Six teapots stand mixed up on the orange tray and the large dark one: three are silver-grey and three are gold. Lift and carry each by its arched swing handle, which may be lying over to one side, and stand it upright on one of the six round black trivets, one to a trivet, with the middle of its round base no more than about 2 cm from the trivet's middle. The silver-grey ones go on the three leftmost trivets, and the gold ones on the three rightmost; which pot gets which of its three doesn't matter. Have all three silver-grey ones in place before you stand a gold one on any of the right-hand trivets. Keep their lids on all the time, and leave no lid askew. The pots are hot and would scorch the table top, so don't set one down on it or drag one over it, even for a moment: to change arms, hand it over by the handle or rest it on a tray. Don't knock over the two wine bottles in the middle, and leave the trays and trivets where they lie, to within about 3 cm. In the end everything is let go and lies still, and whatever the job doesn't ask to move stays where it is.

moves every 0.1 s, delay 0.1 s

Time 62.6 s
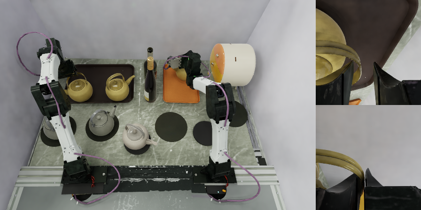C559 R553689457484515598496401515005 L391707426489594531469467589028

R500440502514499503495 L500507502
R500440503514499503495 L500503501
R500440503515499503495
R500440503515499503495
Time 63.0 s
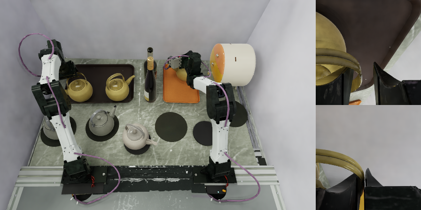C559 R553690456484516597496401516005 L391710427490595531469468589028

R500440503515500503495 L499498499501500501472
R500442503515500503495 L499498499501500501472
R499448502513500502495 L499497499501500501482
R499463501510500502495 L499495500501500500494
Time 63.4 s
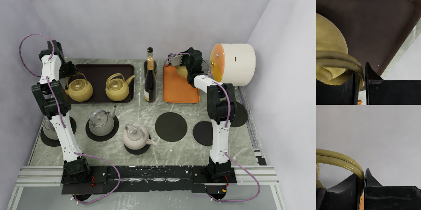C559 R553679457484508598497400508005 L391711426490595531469468590007

R500483500506500501495 L499495500501500500494
R499503501 L499495500501500500494
R499515502 L499495500
R499518502496500499495 L499495500
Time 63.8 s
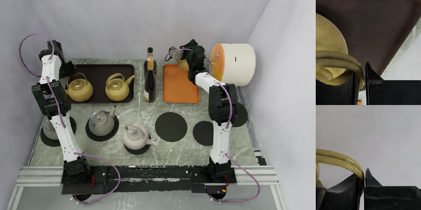C559 R553670457484500599499400500005 L391711426490595531469468590007

R499518502496500499495 L499495500
R499518502496500499495 L499495500
R499517502496500499495 L499495500
R499517502496500499495 L499495500
R499517502496500499495 L499496500
R499516501496500499495 L499496500
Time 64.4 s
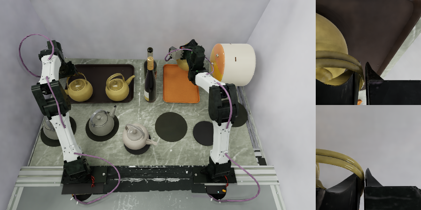C559 R553670457484500599499400500005 L391711426491595531469468589007

R499514501497500499495 L500496500
R500510500 L500496500
R500506500 L500496500
R500504499 L500496500
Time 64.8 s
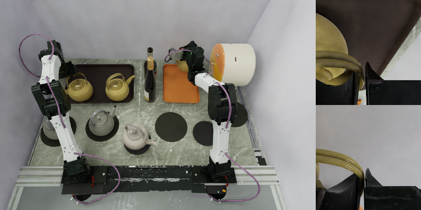C559 R553673458484502599499400502005 L391711426491595531469468589007

R500503499 L500496500
R500503499 L500496500
R501502499 L500496500
L499497500
L499498500
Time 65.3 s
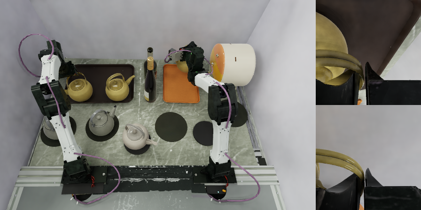C559 R553674458484503599498400503005 L391710426491595531469467589007

hold
hold
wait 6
R500497493 L500497500
R500495485 L500492499
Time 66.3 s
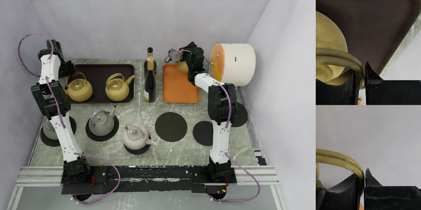C559 R553675458484504599498400503005 L391709426490594532469467589006

R500491475 L500488498502500501495
R501475467503500501495 L501485497504500502495
R503453459508500502495 L500483498507500503495
R501439454511500502495 L500485498509500504495
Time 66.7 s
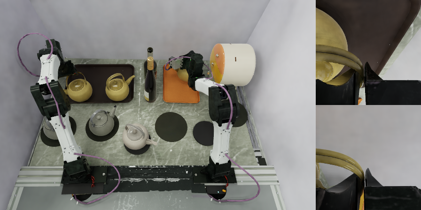C559 R555685450484514598496401514005 L391707425490594533470466589005

R499441465512500503495 L499489502508499503496
R498448465511500503496 L500487505510500503496
R499458464510500502496 L500488505511500504496
R501472463506501501495 L501488505511500503496
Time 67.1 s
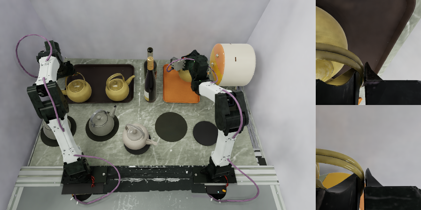C559 R555674439483508598497400508005 L391705424487591539471459586005

R503472460506501501495 L501487504512500504496
R503465459507501502495 L501487505513500504496
R504466462507501502496 L501487506513500504496
R505466460507501502496 L501487505513500504496
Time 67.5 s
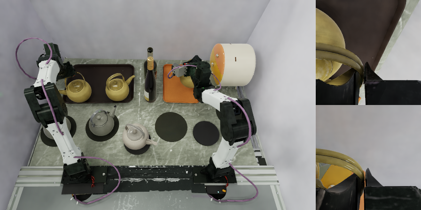C559 R556672427482509598497400508005 L391703422484587547472450582005

R506468459506501502496 L501487506515500505496
R506477463504501501495 L501488506514500505496
R508480461503501501496 L501487505515500505496
R510483460503501501495 L501487506516500505496
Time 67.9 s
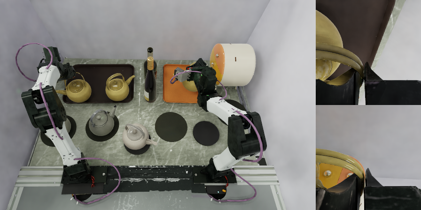C559 R558664415482504598498400504005 L391701422482581556474441576005

R510489464 L501488506515500505496
R515491464 L501487505516500505496
R519491465 L501488505517500506496
R518495470 L501489505516500505496
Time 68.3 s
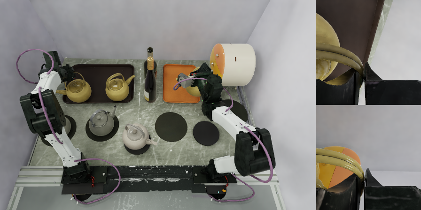C559 R561661403482502598499400502005 L392698421478572566477431568005

R525498471 L502489504516500506496
R528499474 L502489504517500506496
R524503479 L502490504515500505496
R527506481 L502490502516500506496
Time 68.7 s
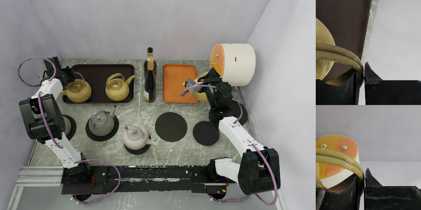C559 R571660394486501599499400501005 L392695419475561575480421558005

R528506484498497500495 L502490502516500506496
R525508487498496500495 L502491502515500506496
R530510489498496500495 L502491501515500506496
R529509492499495500495 L503491501516500506496
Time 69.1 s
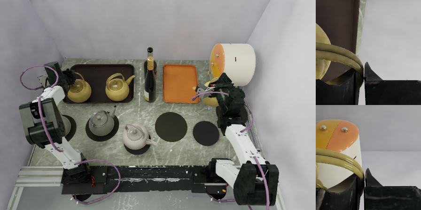C559 R583661389488501599499400501005 L392693418473551582483414548005

R524509495499494500495 L503492500515500506496
R527509496499494500495 L503491499516500506496
R527507498501494500496 L504492498516500506496
R523507500501493500496 L503492499515500506496
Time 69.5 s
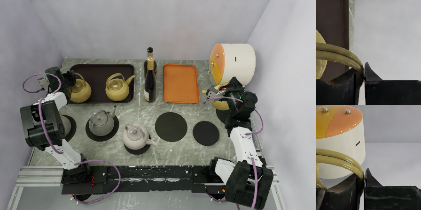C559 R594663386487503599501400503005 L393691417471538588487407536005

R527512501501494499495 L504491497515500506496
R527514501501494499495 L504490496515500506496
R521512501502494499495 L504490497514500506496
R523516500502495499496 L505487496514500506496
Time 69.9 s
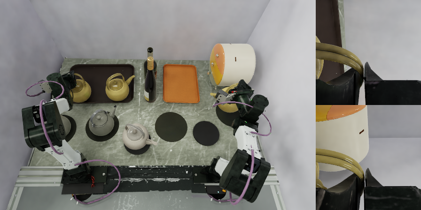C559 R605668385488504599502400504005 L393690415470526592491403524005

R521519501502494498496 L505484495515500506496
R517523501502494498496 L505479495514500506496
R515526501502495499495 L505474496513500505496
R505517501502496498495 L505475499511500505496
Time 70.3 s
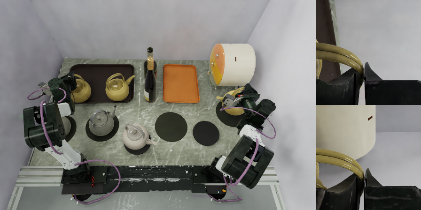C559 R613676385486504599503400504005 L394688413469518593493402517005

R499510501503496498495 L505469500510500504496
R498505501503497498496 L505464501510501504496
R499506501502497498495 L506461502510501504496
R501511501 L507460503510502503496
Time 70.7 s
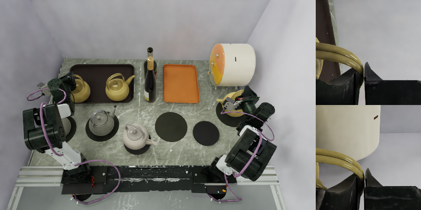C559 R613678385483501599501400501005 L394686411468518593494402517005

R501510501 L506461504510502503496
R500508501 L506463506510502502496
R500506501 L506461507511502502496
R500506501 L506458508512502502496
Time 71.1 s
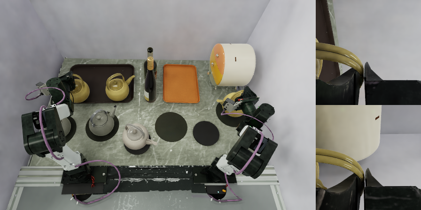C559 R613679385483501598500400501005 L394685410468519593494402519005

R500507501 L506455508512502503496
R500508501 L506454509513502503496
R501507501 L505455510513502503496
R501506500 L505458510513502503496
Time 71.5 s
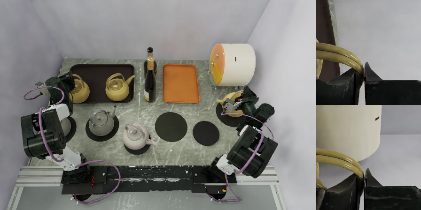C559 R613680385482501598501400501005 L394683409468520593494402519005

R500503500 L505461510513502503496
L505462510513502503496
L505461510513502503496
L504463509513502503496
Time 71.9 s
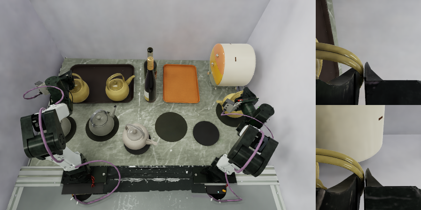C559 R613681385482502598501400502005 L394681410468519593494402518005

L504468507512502502496
L505477504509501502496
L505484502507501501496
L503489501505501500496
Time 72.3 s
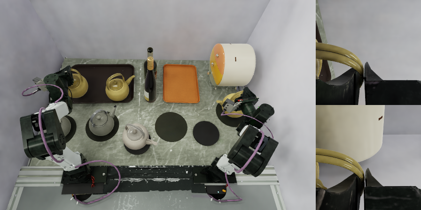C559 R613681385482502598501400502005 L395675412468512594497401511005

L500493500503500500496
L499496500
L499499499
hold
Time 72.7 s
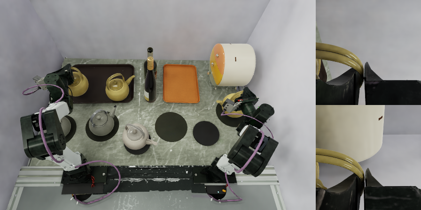C559 R613681385482502598501400502005 L395673412469508595497400508005

L499502500
L498502500
L499503500
L499503500
L500503500
L499503500
L500503500
L500503500
R501501501499501499496 L500503500
R501504503498501498496 L500503500
R502508504496501496496 L500503500
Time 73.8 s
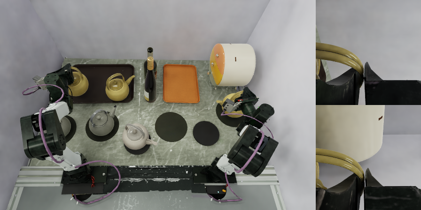C559 R613680385482502598500400502005 L395673412469508595497400508005

R503512505494501495495 L500503500
R503517506493501495496 L500503500
R503518507493501496496 L500503500
R503514507495500497496 L501503500
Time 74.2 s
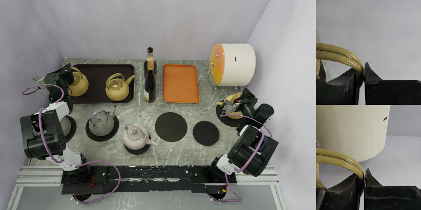C559 R613684385482507598495400506005 L395673412469508595497400508005

R503512507496500498496 L500502500
R502509506497500498495 L500502500
R502507506 L500502500
R501507505
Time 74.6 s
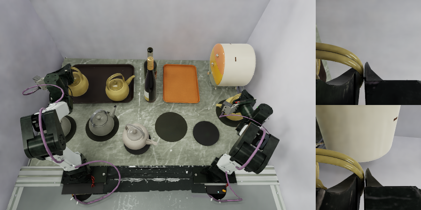C559 R614687386483510598494401509005 L395673412469509595497400508005

R501508505
R501507504
R500506504
R500505503
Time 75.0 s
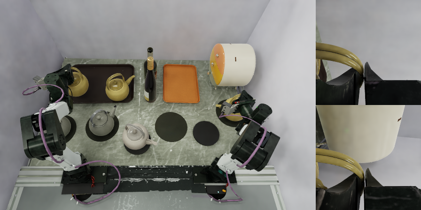C559 R614689386483510598493401509005 L395673412469509595497400508005

R500505502
R500505501
R500506501
R500505501499500500530
R500505501499500500530
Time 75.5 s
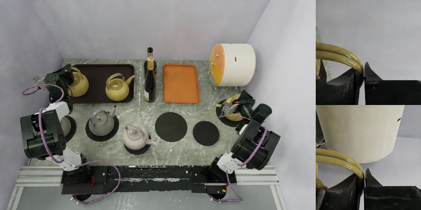C559 R614689387483509598493401508007 L395673412469509595497400508005

R500506501498500501526
R499512501496500503500
R499515500494500505500
R499514500495500505500
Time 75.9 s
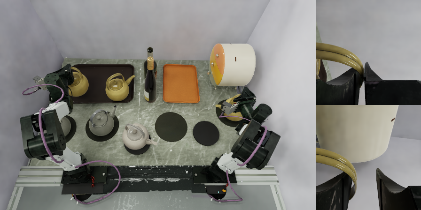C559 R614687387483507598489401505034 L395673412469509595497400508005

R499512500495500504500
R499508500497500503500
R499506500497500502500
R500503500
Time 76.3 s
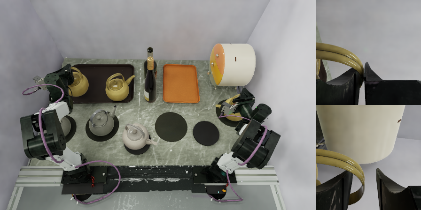C559 R614690387482510598492401509034 L395673412469509595497400508005

hold
hold
R501497500
R501496500
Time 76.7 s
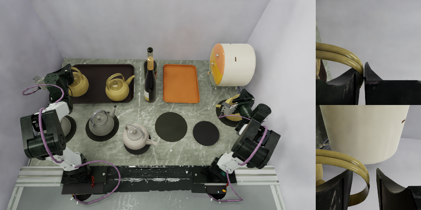C559 R614691387482512598493401511034 L395673412469509595497400508005

R500496500
R500496500
R501496500
R500496500
R500497500
R500497500
R501496496 L505495496500503500496
R502495492 L511490493499505499496
R503494486 L520483488498509499496
R503496482 L528476483497511499496
R503500477 L534470480497514499496
R500506475498498503500 L539471479495516498496
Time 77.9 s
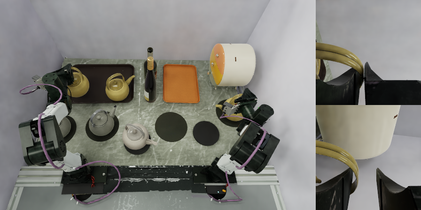C559 R616686384485509598490401507034 L399667408474510596497401510005

R497510479497498503500 L536480485495515498496
R497509481498497503500 L538485485493516498496
R496508483498497502500 L539489484492517498496
R497508483498497503500 L539490483491517498496
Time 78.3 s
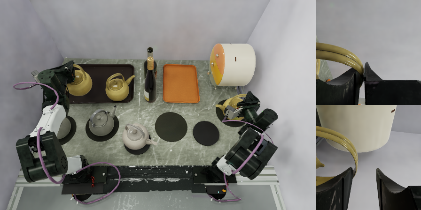C559 R617686378485509598491401508034 L408659403486513598496401512005

R497506483498498502500 L543485481492518499496
R497503484498498502500 L546481480493518500496
R497503484498498503500 L545484481493517501496
R498501485497498504500 L547488481493518501496
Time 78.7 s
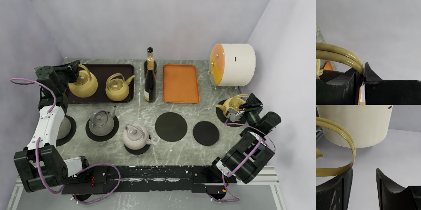C559 R618683374485508599490401507034 L419651398500516599497401516005

R500500486497498505500 L547492481493517501496
R501499488497498505500 L544495483493516501496
R504492491497499505500 L547496482494516501496
R506484494498499505500 L547495482495516501496
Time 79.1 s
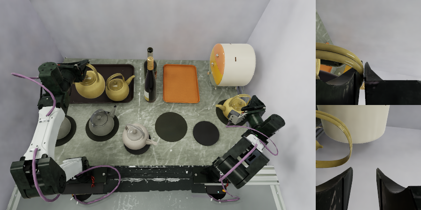C559 R619682370486509599492401508034 L432647394513520597499402520005

R508479496499500504500 L545496483496515501496
R509476497499500504500 L546497482497515502496
R509479497498501506500 L546498481498515502496
R509479498498501506500 L544499481498514502496
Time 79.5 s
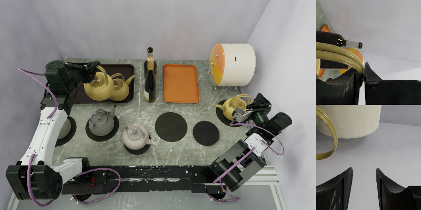C559 R622673370488508599492401508034 L446645389527522594502402522005

R508480498498501507500 L544499480498513502496
R508482498498501507500 L543499480499512502496
R508484498497501507500 L540499481499510501496
R507485498498501507500 L540501482499509501496
